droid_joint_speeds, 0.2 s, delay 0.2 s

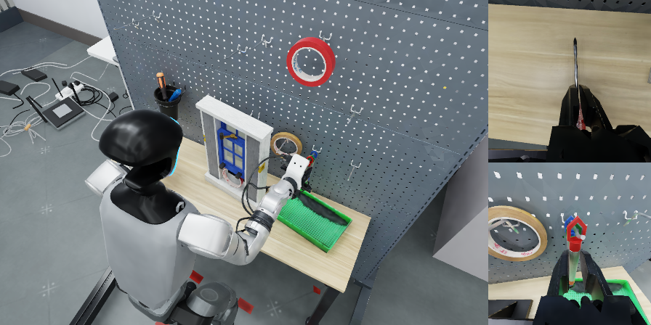R joints -40 -13 -9 10 11 25 -8, 434 -204 206, 97 -11 -23, -12 -99 1, 15. L joints -33 34 6 23 -26 54 0, 312 294 48, 51 10 -85, 14 -99 -4, 5. Camera -223 -360 1014, 55 32 -77, 51 -86 0

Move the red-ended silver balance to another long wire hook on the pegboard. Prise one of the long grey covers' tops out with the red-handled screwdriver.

[0.17, 0.01, 0.00, -0.31, 0.03, 0.14, -0.03, 1.00, 0.50, 0.19, -0.21, -0.70, 0.17, -0.33, 0.01, 1.00]
